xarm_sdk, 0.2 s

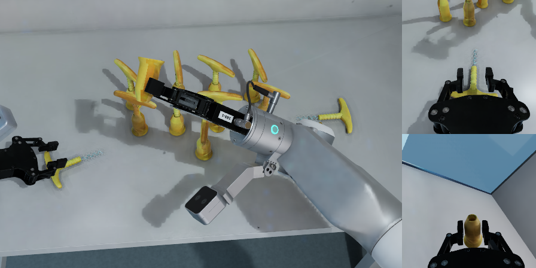R 530 53 355, 4 83 55, -61 -42 67, 28. L 604 252 54, 44 -76 -47, -86 -50 0, 32. Camera 149 1 870, 52 -1 -85, -1 -100 1
right.set_servo_cartesian([529.8, 52.5, 354.8, 50.7, 29.6, 155.3])
right.set_gripper_position(336)
left.set_servo_cartesian([603.6, 252.2, 53.9, -180.0, -61.8, -59.9])
left.set_gripper_position(382)

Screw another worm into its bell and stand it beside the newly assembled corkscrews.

right.set_servo_cartesian([530.2, 73.5, 354.8, 50.7, 29.5, 155.3])
right.set_gripper_position(0)
left.set_servo_cartesian([608.6, 244.7, 38.1, -180.0, -61.7, -59.8])
left.set_gripper_position(383)
